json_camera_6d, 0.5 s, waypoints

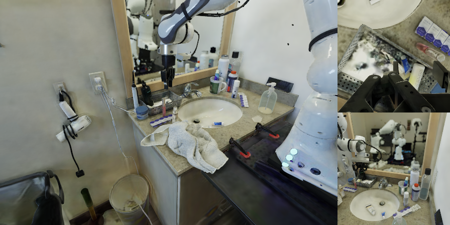R -2 -147 919, -1 92 38, -40 35 -85, 53. Camera 512, -1 -85 -52
{"arm": {"position": [-0.002, -0.147, 0.919], "rotation": [0.915, 0.159, -0.371, -0.404, 0.349, -0.846], "gripper": 0.053}}

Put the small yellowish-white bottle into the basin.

{"arm": {"position": [-0.072, -0.100, 0.945], "rotation": [0.779, 0.367, -0.508, -0.576, 0.099, -0.811], "gripper": 0.052}}
